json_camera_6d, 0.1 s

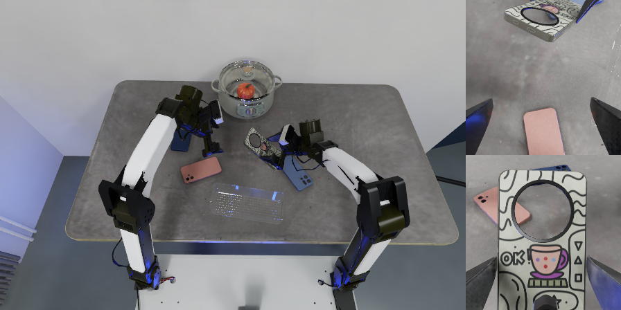R 117 -23 932, -80 3 60, 36 -78 51, 80. L -47 -53 854, 52 28 81, 19 88 -43, 87. Camera 925, 1 -52 -86
{"right": {"position": [0.117, -0.023, 0.932], "rotation": [-0.486, -0.621, -0.615, 0.359, -0.783, 0.508], "gripper": 0.080}, "left": {"position": [-0.047, -0.053, 0.854], "rotation": [0.834, -0.377, -0.402, 0.191, 0.882, -0.431], "gripper": 0.087}}

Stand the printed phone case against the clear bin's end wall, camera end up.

{"right": {"position": [0.101, -0.021, 0.914], "rotation": [-0.465, -0.538, -0.703, 0.259, -0.842, 0.473], "gripper": 0.039}, "left": {"position": [-0.037, -0.051, 0.840], "rotation": [0.820, -0.313, -0.480, 0.088, 0.896, -0.435], "gripper": 0.088}}
